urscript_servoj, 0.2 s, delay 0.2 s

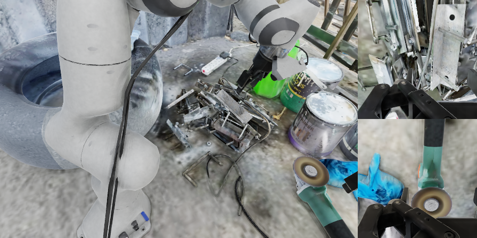R joints 20 -27 -1 -158 4 137 -40, 362 -170 206, 7 9 -99, -81 58 0, 88. L joints 11 16 -26 -113 25 119 -103, 563 235 169, -6 27 -96, -96 26 14, 74. Camera -117 5 717, 53 43 -73, 63 -77 0
servoj([0.3422, -0.4665, -0.0239, -2.7537, 0.0665, 2.3865, -0.6945]) # right
rq_move(0) # right
servoj([0.2004, 0.2869, -0.4488, -1.9793, 0.4421, 2.0783, -1.7964]) # left
rq_move(39) # left

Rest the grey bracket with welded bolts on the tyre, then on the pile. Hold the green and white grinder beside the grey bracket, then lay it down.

servoj([0.3293, -0.4656, -0.0133, -2.7428, 0.0498, 2.3640, -0.6657]) # right
rq_move(1) # right
servoj([0.2034, 0.2494, -0.4653, -1.9489, 0.3826, 1.9873, -1.7308]) # left
